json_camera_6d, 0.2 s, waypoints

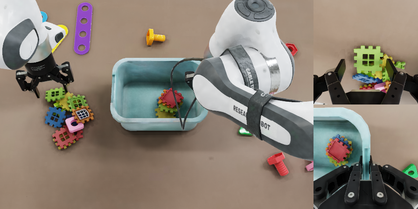R 125 -36 836, -12 38 92, 99 4 11, 14. L -307 -35 903, -1 59 81, 97 -20 16, 78. Camera 856, 1 -38 -93
{"right": {"position": [0.125, -0.036, 0.836], "rotation": [-0.004, -0.924, 0.383, 0.992, 0.043, 0.115], "gripper": 0.014}, "left": {"position": [-0.307, -0.035, 0.903], "rotation": [-0.251, -0.785, 0.566, 0.968, -0.196, 0.157], "gripper": 0.078}}

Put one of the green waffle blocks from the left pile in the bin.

{"right": {"position": [0.126, -0.038, 0.833], "rotation": [0.002, -0.923, 0.385, 0.992, 0.051, 0.116], "gripper": 0.000}, "left": {"position": [-0.303, -0.037, 0.913], "rotation": [-0.252, -0.789, 0.561, 0.968, -0.204, 0.148], "gripper": 0.078}}
